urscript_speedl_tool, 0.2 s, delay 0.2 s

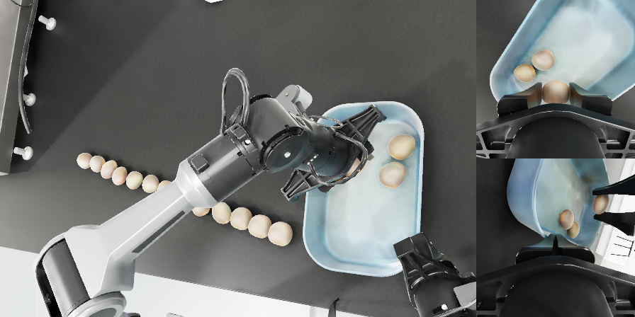R -105 623 47, -30 58 75, -24 -81 53, 0. L -183 621 165, 10 99 6, -83 12 -55, 39. Camera 693, -50 83 26, 86 52 0

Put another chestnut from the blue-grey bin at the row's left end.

speedl(in_tool([0.000, 0.000, 0.000, 0.00, 0.00, 0.00]), a=5) # right
rq_move(255) # right
speedl(in_tool([-0.107, 0.097, -0.009, -0.14, -0.03, -0.21]), a=5) # left
rq_move(203) # left
